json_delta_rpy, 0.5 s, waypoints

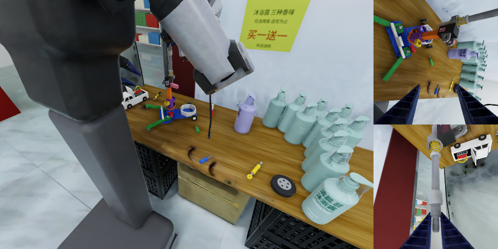R 407 -19 385, 44 57 -70, -80 60 -2, 16. L 237 61 273, 53 -62 -58, 20 -57 80, 59. Camera -279 -440 585, 69 33 -64, 44 -90 1

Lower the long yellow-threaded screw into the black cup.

{"right": {"position": {"x": 0.0, "y": 0.0, "z": -60.0}, "rotation": {"roll": -0.2, "pitch": 1.0, "yaw": -0.2}, "grip": 0.00}, "left": {"position": {"x": -0.4, "y": -0.1, "z": -0.3}, "rotation": {"roll": 0.0, "pitch": 0.1, "yaw": 0.1}, "grip": 0.58}}
